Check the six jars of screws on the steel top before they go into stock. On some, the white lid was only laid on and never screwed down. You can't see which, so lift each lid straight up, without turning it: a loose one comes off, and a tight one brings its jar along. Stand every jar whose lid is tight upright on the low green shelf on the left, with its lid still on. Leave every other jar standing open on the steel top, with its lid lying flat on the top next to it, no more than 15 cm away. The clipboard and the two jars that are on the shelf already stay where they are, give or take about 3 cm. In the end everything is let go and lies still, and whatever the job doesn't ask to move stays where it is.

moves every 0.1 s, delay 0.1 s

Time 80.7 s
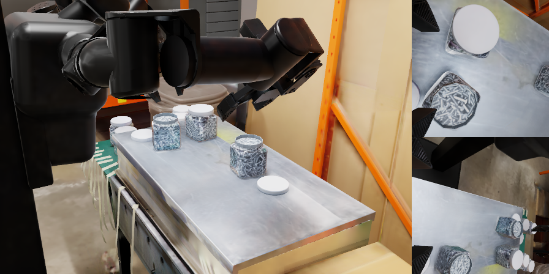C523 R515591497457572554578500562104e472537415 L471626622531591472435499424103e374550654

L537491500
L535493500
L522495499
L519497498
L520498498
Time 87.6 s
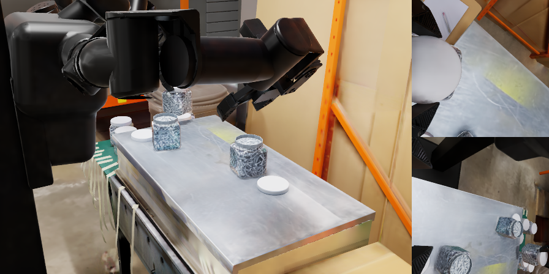C523 R515591497457572554578500562104e472537415 L473626664538591482457501410090e371551654

L479509531499491501490
L479510531500491501490
L479511530500492501490
L479511530500492501490
L479511530499492501490
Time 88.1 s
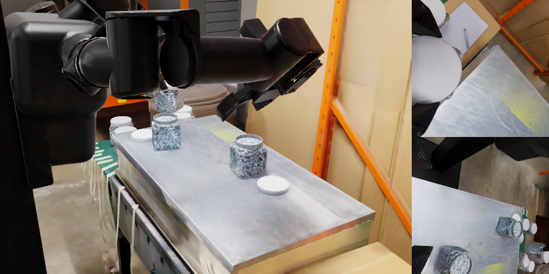C523 R515591497457572554578500562104e472537415 L463630681540591489472501404090e364554653

L479511530499492501490
L478511530500491501490
L478511530500491501490
L479512529500492501490
L479513530500493501490
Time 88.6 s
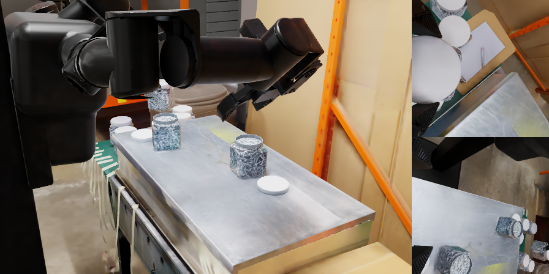C523 R515591497457572554578500562104e472537415 L454633695542591494484501401090e362555652

L480516528499493501490
L480518528499492501490
L481521526500492501490
L482523524500493501490
L484527521499494501490
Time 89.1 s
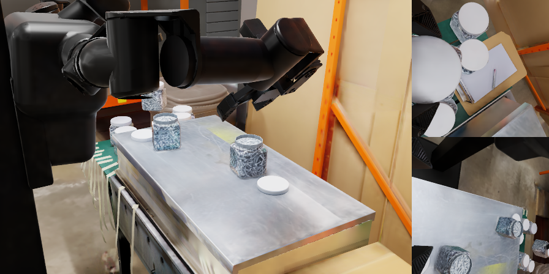C523 R515591497457572554578500562104e472537415 L445640710543590500498501400090e362556652

L485531519499494502490
L486534516500494502490
L487536514500494502490
L488538510499495502490
L489540508499496502490
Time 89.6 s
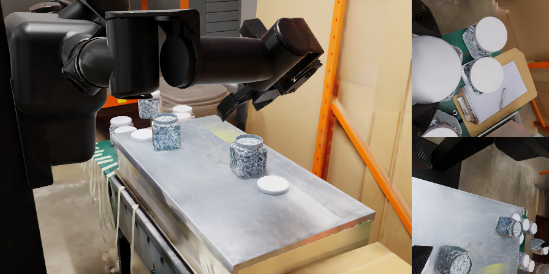C523 R515591497457572554578500562104e472537415 L440653719543590505509501400090e367558653

L491542505499496502490
L492540503499496503490
L492529500499498503490
L494524498
L496521499
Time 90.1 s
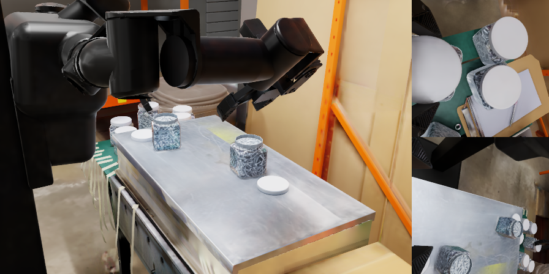C523 R515591497457572554578500562104e472537415 L438668722542590506514500401090e375563655

L495521499
L494519499500499502490
L494516499
L496513499
L496512500
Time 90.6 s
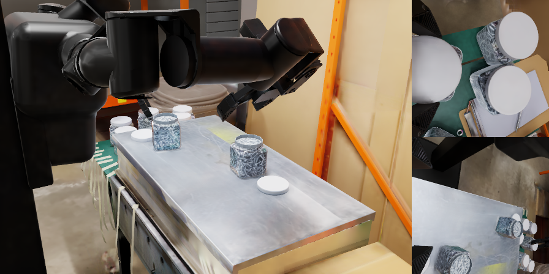C523 R515591497457572554578500562104e472537415 L438674722542591507515500401090e379567654

L496512500
L495512499
L496510499
L496507499
L496504500
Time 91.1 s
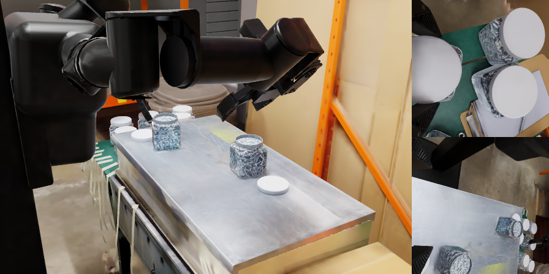C523 R515591497457572554578500562104e472537415 L438678722541591507515500401090e381569654

L497502500500499500514
L497502500500499500514
L497502500500499501511
L492507498499500503506
L493506498
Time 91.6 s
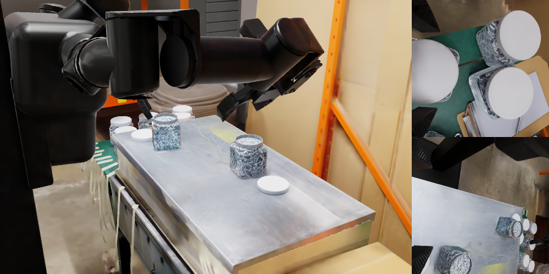C523 R515591497457572554578500562104e472537415 L438677723542590507516501401102e381569654

L496505498
L497503498
L499502498
hold
hold
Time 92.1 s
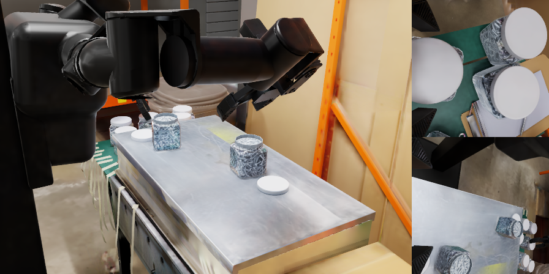C523 R515591497457572554578500562104e472537415 L437679722541591507515500401103e381569654

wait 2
L500495500
L500489500
L501478501
L501470502
L502459503
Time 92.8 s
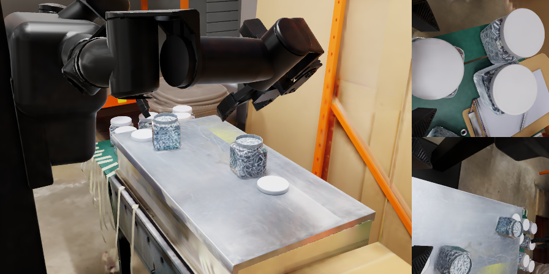C523 R515591497457572554578500562104e472537415 L436674721540592506515500401103e378566654

L503453503
L506457504501499496500
L507465503501499496500
L503481501
L504491501
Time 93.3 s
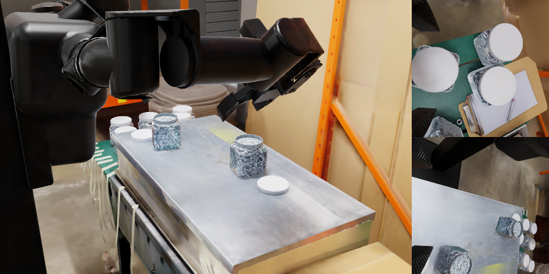C523 R515591497457572554578500562104e472537415 L436658722541591507516500401103e370559654

L502498500
hold
hold
hold
hold
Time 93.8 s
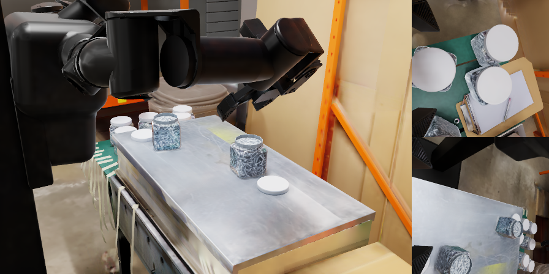C523 R515591497457572554578500562104e472537415 L437656722542591507516500401103e369559654

hold
hold
hold
hold
hold
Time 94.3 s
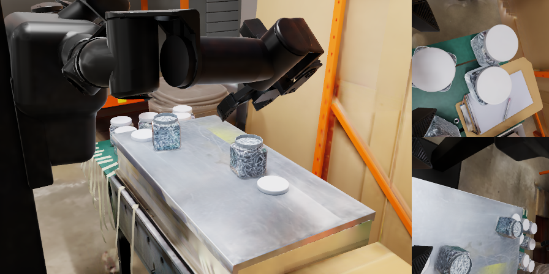C523 R515591497457572554578500562104e472537415 L437656722542591507516500401103e369559654

hold
hold
hold
hold
hold
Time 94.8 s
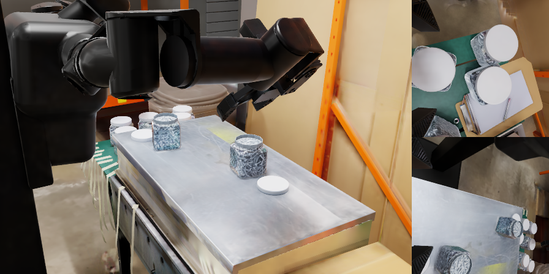C523 R515591497457572554578500562104e472537415 L437656722542591507516500401103e369559654

done
